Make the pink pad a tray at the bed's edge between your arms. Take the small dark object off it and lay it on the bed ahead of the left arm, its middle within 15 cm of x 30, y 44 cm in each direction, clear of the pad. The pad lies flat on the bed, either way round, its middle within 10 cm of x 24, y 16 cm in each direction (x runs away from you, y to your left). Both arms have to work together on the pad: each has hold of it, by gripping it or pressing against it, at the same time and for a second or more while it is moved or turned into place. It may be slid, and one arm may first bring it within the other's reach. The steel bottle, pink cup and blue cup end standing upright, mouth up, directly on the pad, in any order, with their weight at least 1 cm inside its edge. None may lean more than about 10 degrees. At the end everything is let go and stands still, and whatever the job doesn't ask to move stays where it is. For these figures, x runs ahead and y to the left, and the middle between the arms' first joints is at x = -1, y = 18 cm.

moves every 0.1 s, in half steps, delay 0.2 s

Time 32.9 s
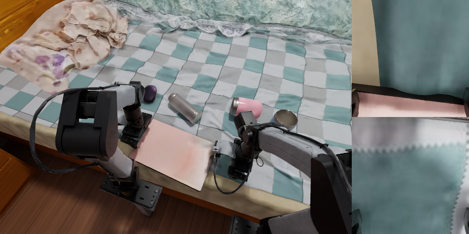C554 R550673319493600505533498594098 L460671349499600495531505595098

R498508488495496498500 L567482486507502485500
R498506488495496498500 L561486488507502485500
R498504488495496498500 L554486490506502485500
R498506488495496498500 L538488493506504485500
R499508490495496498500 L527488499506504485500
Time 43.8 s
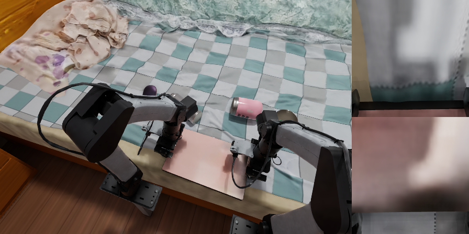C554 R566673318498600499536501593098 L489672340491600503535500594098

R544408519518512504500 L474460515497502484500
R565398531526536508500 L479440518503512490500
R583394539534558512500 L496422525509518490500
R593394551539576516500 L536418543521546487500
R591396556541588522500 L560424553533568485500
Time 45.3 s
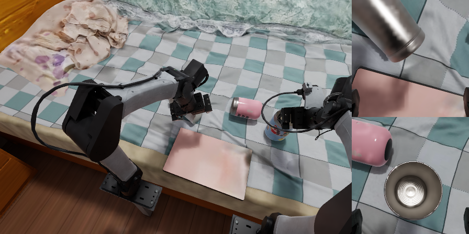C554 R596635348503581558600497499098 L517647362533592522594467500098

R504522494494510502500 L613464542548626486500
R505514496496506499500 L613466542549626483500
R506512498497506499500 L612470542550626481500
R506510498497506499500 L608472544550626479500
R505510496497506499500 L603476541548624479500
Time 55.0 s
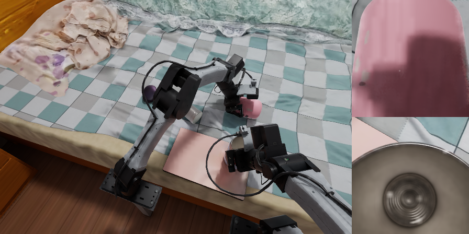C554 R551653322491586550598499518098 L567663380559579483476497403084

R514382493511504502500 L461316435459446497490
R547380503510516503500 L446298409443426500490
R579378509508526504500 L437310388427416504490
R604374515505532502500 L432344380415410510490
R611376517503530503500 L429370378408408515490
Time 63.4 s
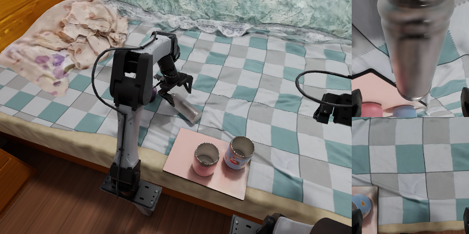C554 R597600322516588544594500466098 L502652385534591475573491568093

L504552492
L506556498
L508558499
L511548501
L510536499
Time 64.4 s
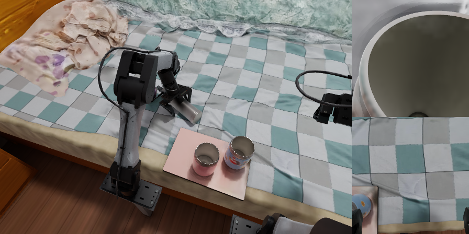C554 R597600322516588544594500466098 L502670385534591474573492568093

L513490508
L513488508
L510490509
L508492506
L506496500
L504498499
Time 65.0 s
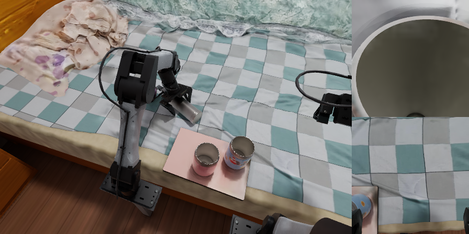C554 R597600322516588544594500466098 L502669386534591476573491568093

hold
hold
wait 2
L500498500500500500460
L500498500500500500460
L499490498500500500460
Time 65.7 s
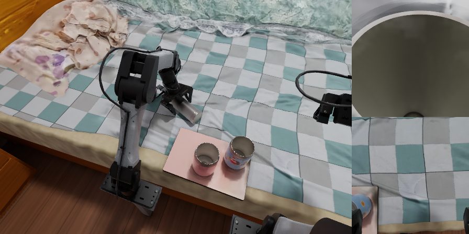C554 R597600322516588544594500466098 L503669386534591476572491568082

L499482498500500500460
L499454496500500500460
L500428500501500497460
L502410499511504494490
L504398499519508494490
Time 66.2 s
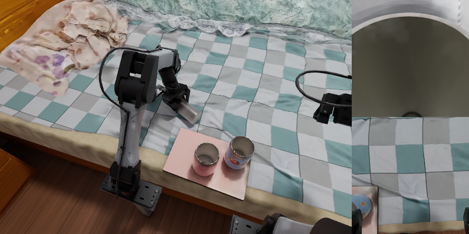C554 R597600322516588544594500466098 L502667385532591473573494568062

L507400485540526486490
L511404477561542481490
L512424454574560477490
L508444438578570480490
L506460430578576482490
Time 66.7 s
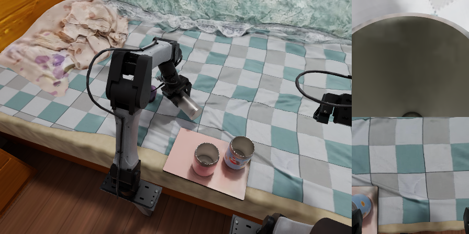C554 R597600322516588544594500466098 L504654383535593487579478557062

L506462430579578484490
L506462432581580483490
L509462434585580482490
L512462430585582482490
L515462427585584482490
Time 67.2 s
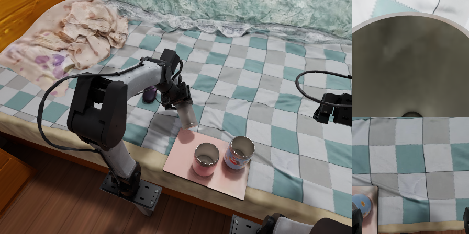C554 R597600322516588544594500466098 L505647371548586517588452499062

L518462428585584482490
L519464426587586481490
L520464423588586479490
L522464421588586479490
L517472427584580480490
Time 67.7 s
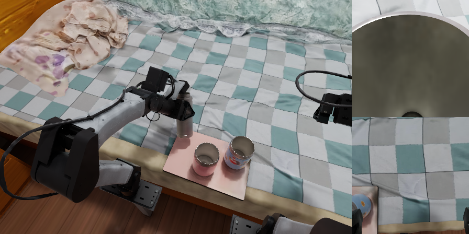C554 R597600322516588544594500466098 L507642359569566530566461435062

L516482429578574480490
L513514439556554485490
L509540446539538489490
L505548460523522492490
L504544469513516494490
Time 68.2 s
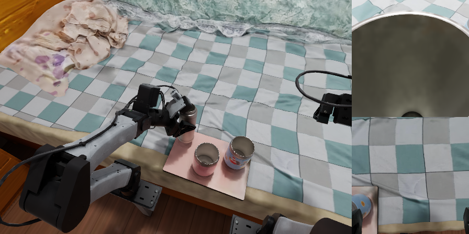C554 R597600322516588544594500466098 L510642348586546523529493405062

L503530478507510496490
L504524480503510497490
L499520479501508497490
L499520479499506498490
L497520480
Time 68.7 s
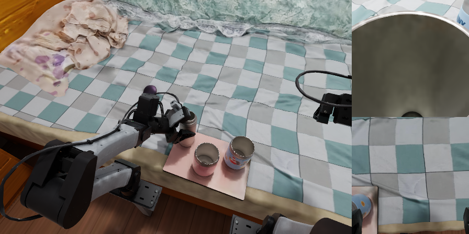C554 R597600322516588544594500466098 L511647346588542522524500403062

L497520480
L497520480496504501490
L497520480496504501490
L496518482494504502490
L496518482494504502490
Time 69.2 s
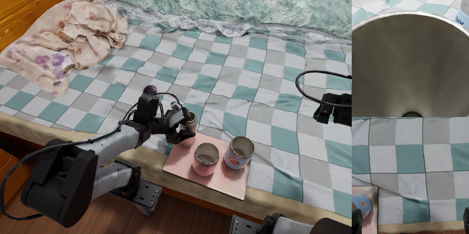C554 R597600322516588544594500466098 L511648346589541522523502403062

L497518484494504502490
L497516486
L497516486494502502490
L495518487494502502490
L495518487494502502532
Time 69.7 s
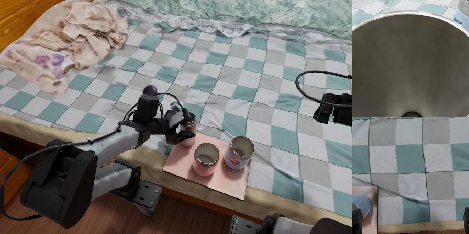C554 R597600322516588544594500466098 L511647345589540521522502403062

L495518487494502502532
L496516489494500502525
L502490506
L503486508
L503486508
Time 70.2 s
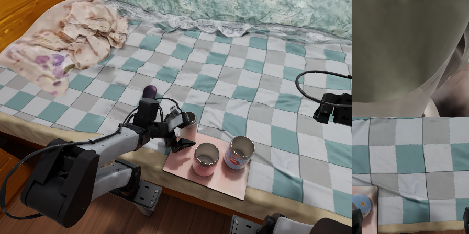C554 R597600322516588544594500466098 L510652342588543519522498402092

L503478514
L503470522
L496446518
L486426515506500498500
L477404512511500496500
L473390513515500495500
L472388512517502494500
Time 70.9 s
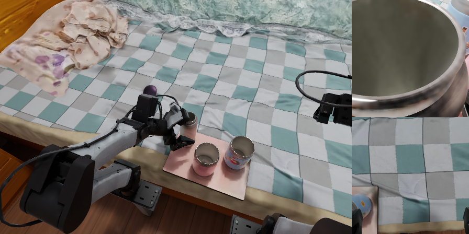C554 R597600322516588544594500466098 L508647342588545516521493403092

L472390510517502494500
L467394515515496499500
L462396519511490502500
L447404541503468514506
L433414559494450525506
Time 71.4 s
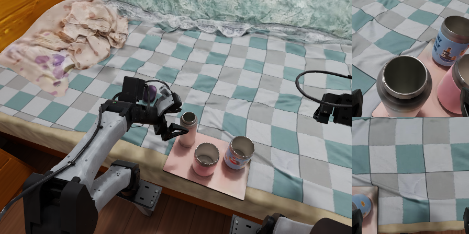C554 R597600322516588544594500466098 L502628342587546518524491403092

L418426575481432536500
L406438585472420543500
L398448590467410545500
L389450591466406548500
L389452584466406548500
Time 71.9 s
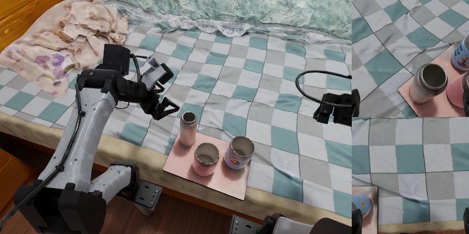C554 R597600322516588544594500466098 L491610351569562536553490416097

L391452577469410546500
L411462560481426538500
L429472547489442529500
L451484525496462518500
L470488517500476513500
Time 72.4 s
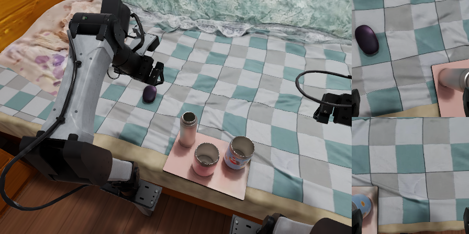C554 R597600322516588544594500466098 L475602365530585543588493454097

L479492507501486508500
L486492507502490506500
L487492506502492506500
L487492506502492506500
L491494505501494504500
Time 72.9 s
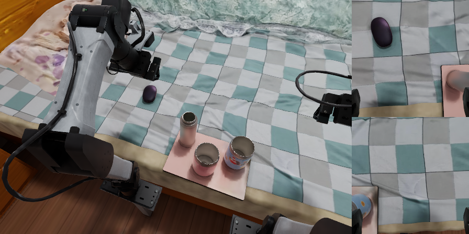C554 R597600322516588544594500466098 L471601367521587544593496463097

L495498504
hold
hold
hold
hold
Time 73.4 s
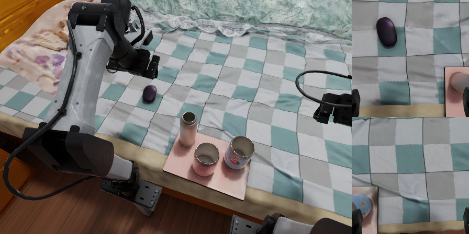C554 R597600322516588544594500466098 L470600368518588545594498466097

hold
hold
hold
hold
hold
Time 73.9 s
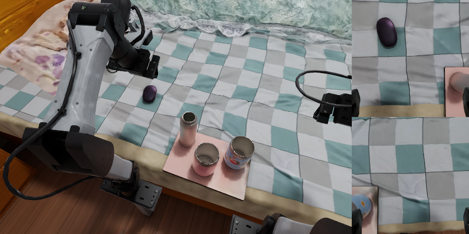C554 R597600322516588544594500466098 L470600368518587545594498466097

hold
hold
hold
hold
hold
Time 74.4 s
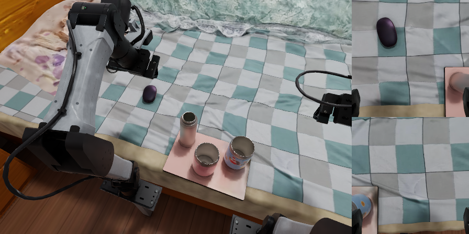C554 R597600322516588544594500466098 L470600368518587545594498466097

done
